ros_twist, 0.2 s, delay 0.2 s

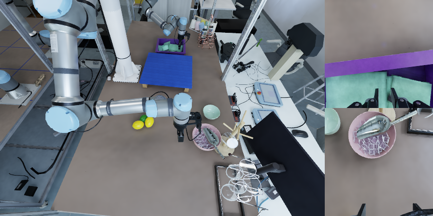R 502 -773 248, 6 0 -100, 6 -100 0, 88. L 535 432 53, -2 0 -100, -13 -99 0, 26. Camera 416 -1127 1000, -3 57 -82, 100 6 1

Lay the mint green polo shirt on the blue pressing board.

right_twist: {linear: {x: 0.000, y: 0.000, z: 0.000}, angular: {x: 0.00, y: 0.00, z: 0.00}}
right_gripper: {position: 0.088}
left_twist: {linear: {x: -0.001, y: 0.000, z: -0.009}, angular: {x: 0.00, y: 0.00, z: 0.00}}
left_gripper: {position: 0.026}
